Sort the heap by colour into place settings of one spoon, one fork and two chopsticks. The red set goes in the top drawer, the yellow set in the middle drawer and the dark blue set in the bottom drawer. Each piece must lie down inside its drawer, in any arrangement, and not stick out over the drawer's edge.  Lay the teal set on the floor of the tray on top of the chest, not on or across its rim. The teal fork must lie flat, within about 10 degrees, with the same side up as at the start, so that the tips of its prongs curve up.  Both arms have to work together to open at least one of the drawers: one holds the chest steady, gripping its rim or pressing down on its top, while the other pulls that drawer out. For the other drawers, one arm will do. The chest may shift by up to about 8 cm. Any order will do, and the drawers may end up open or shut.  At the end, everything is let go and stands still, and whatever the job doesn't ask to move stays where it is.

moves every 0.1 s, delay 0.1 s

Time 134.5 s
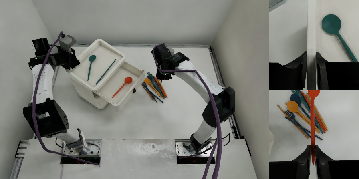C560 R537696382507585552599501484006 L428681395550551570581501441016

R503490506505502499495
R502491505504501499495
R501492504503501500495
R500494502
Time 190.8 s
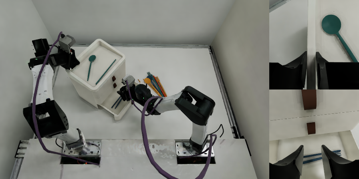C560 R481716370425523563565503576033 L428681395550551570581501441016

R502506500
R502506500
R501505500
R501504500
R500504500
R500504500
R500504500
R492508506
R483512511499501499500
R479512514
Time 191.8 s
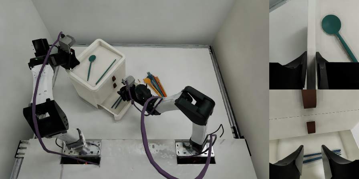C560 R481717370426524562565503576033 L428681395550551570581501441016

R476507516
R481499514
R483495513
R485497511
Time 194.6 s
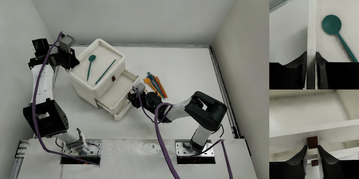C560 R495720361427526564567504574017 L428681396550551570581502441015

R516495490
R517495489
R516495489
R514495490
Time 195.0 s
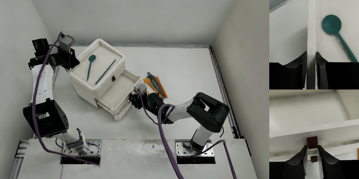C560 R498720359428526564567504574017 L428681396550551570581502441015

R511494492
R509494493
R508495494
R508495494
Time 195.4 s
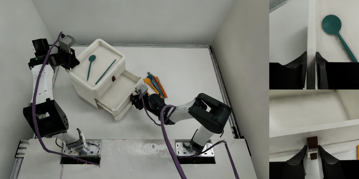C560 R499720358428526564567504574017 L428681396550551570581502441015

R508495494
R507495495
R503495497
R500494500
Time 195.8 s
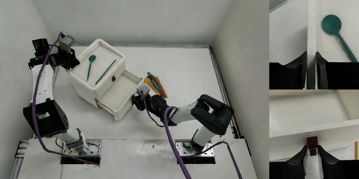C560 R501720357428526564567504574017 L428681396550551570580502441015

R498494501
R498495501
R498495501
R498495501
R498495501
R498495501
R498495501
R498495501
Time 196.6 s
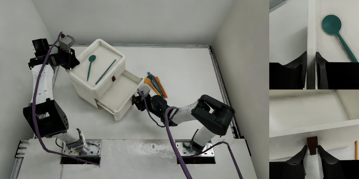C560 R501720357427526564567504574017 L428681396550551570581502441015

R498495501
R498495501501499501517
R498495501501499501517
R498496501501499501516
R500503499
R501510498496500498500
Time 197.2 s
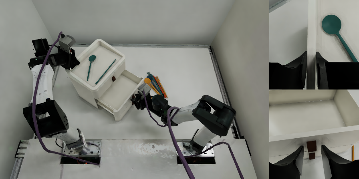C560 R501716358426520564566502575033 L428681396550551570581502441015

R501512497495500497500
R501512497495500497500
R510510492496501497500
R520508486496501498500
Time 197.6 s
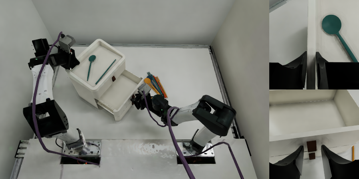C560 R501716357426521564566502575033 L428681396550551570581502441015

R528508487494502496500
R533511490492503494500
R530519502487506489500
R529531507481507485500
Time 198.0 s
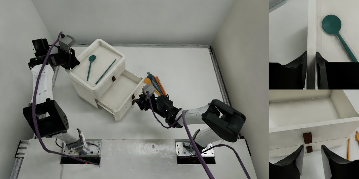C560 R507714356428522565568503574033 L428681396550551570581502441015

R528541510477508481500
R526537513476508481500
R525534513476508482500
R526537511475507481500
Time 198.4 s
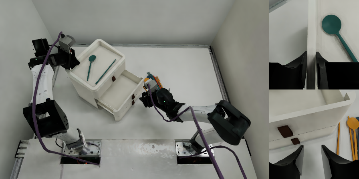C560 R514719362438541567574504567033 L428681396550551570581502441015

R527542508474507480500
R527542505475507481500
R522534500480505485500
R519529498482505487481
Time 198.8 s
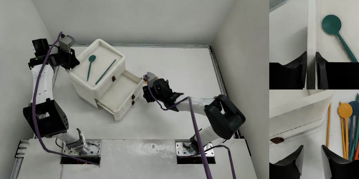C560 R520725369451562562580505560033 L428681396550551570581502441015

R517525498484504488481
R515522501485504489486
R514520501487504490500
R512518498489503492500
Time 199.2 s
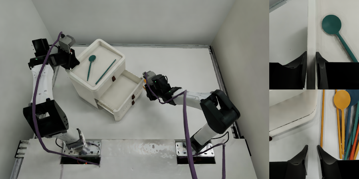C560 R523729372459572556583504556015 L428681396550551570581502441015

R511517496490502493500
R511516497491502493500
R510515499491503493500
R510514500491503493500
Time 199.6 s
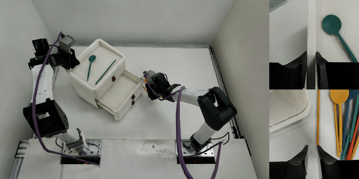C560 R525732373464578552585504553015 L428681396550551570581502441015

R508513499492502494500
R507511497494502495500
R507510495495501496500
R505509495495501496500
